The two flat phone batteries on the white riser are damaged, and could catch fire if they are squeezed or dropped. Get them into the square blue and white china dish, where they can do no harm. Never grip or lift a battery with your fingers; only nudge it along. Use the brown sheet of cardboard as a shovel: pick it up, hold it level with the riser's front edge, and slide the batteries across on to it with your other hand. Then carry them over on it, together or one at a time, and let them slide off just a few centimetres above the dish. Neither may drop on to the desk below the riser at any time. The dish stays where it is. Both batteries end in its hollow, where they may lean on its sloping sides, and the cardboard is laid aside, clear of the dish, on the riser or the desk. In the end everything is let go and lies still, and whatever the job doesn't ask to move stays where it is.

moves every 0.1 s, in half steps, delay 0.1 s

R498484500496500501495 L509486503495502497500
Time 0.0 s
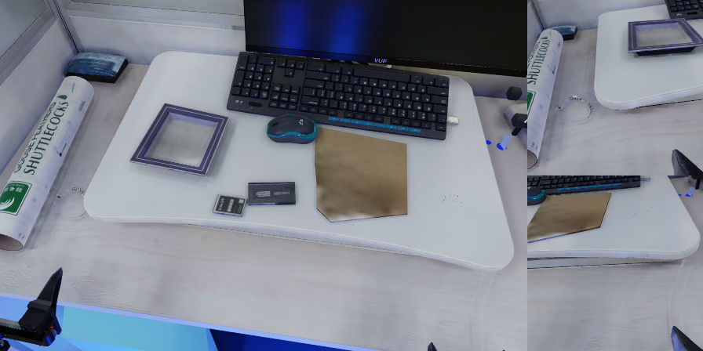C553 R557625280501532595599514494088 L418621305515525596598507483088

R494468503492498501495 L519474503489504494500
R488432512486496500492 L540444511482506489500
R483410519480496501494 L558428519475506484500
R480402536478496500491 L572426528473504484500
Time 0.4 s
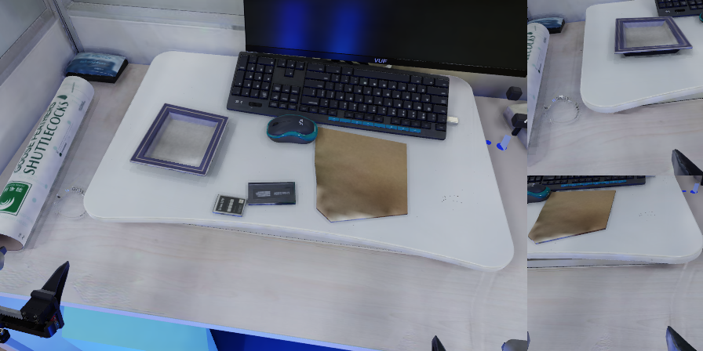C553 R555617281499540592599514495081 L424615306520534592598502478088

R479410544476496500494 L577436534472504489500
R480432550477498498492 L572456532476502492500
R480446550479498497494 L567468527481500495500
R481458546481498497500 L563476522485500496500
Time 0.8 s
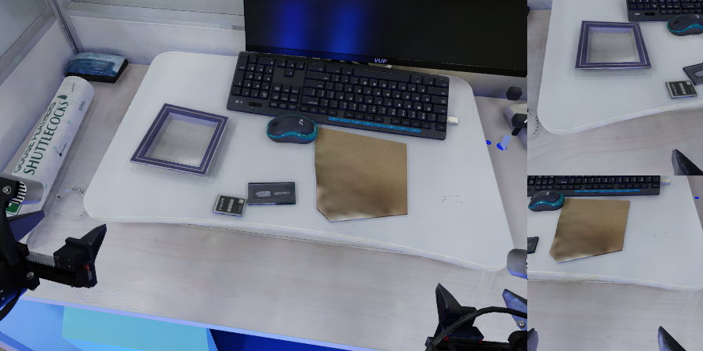C553 R551601290496553585599513497070 L439605313526548584596492475088

R480464550484498499495 L563476522487500498500
R477468555485498496495 L566482521487500498500
R475472555485498496500 L568486519489500498500
R473478557485500496495 L567490515492500499500
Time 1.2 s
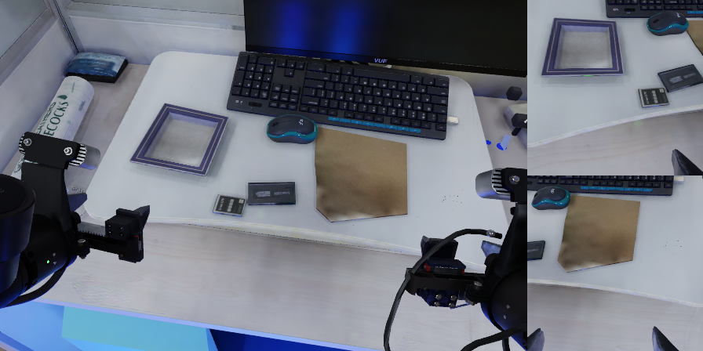C553 R546594301495562578599511498065 L452602317527556578596490474088

R472482562485500496495 L569492511492500501500
R471488558485498496500 L564494509492500501500
R469496558485498496495 L550496508
R465502559485498494495 L535496504496498501500
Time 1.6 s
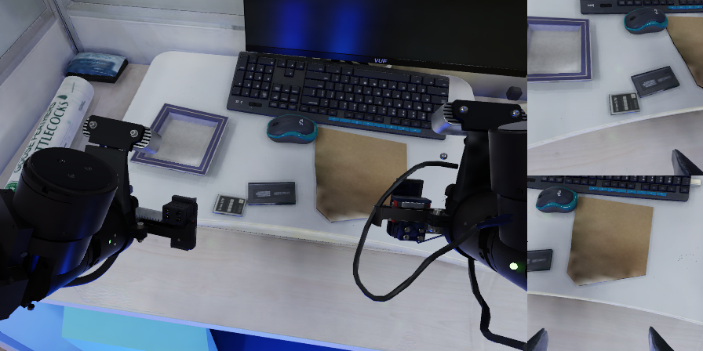C553 R540592313494570571600509499059 L466602319528560575596489472088

R467506556487498494500 L527496504
R467510554487498494495 L514494502
R465514555487500494495 L502494502
R464520551487500494500 L498494500
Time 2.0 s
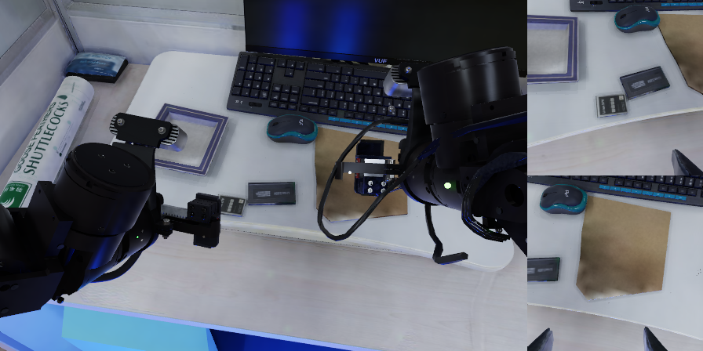C553 R533594325495576564600506501053 L470602319528562573596489473088

R467522542489498494500 L498494500
R473520535491498495500 L498494500
R478516528493500495500 L498494500
R483512521493500495500 L498494500
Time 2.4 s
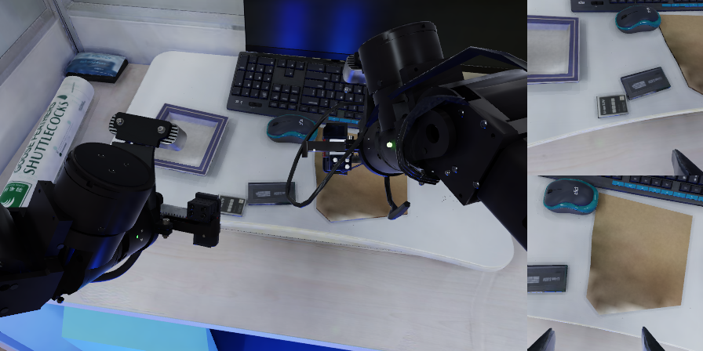C553 R527599334496581558600503502052 L470602320527562574596490473088

R485510517495500497500 L500496500
R491504510
R493504507498502498500
R493502507
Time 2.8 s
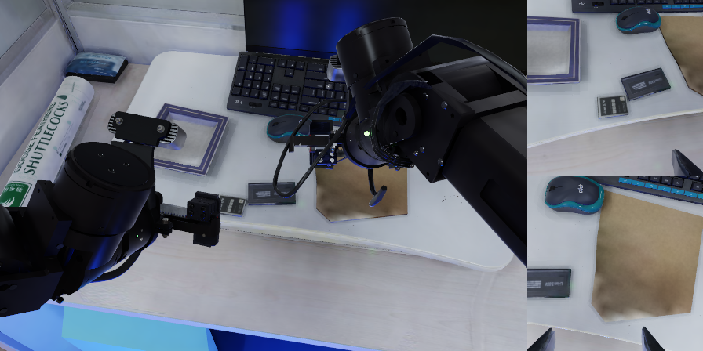C553 R524601337497583556600502503052 L470601320527562574596490473088

R491504508497500496500
R493504507
R493504509
R495502507
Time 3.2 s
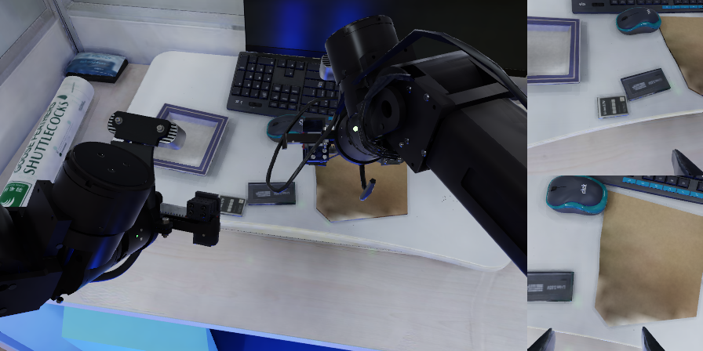C553 R522603339497584555600502503052 L470601320527562574596490473088

hold
R500496500
R502494500
R500494500
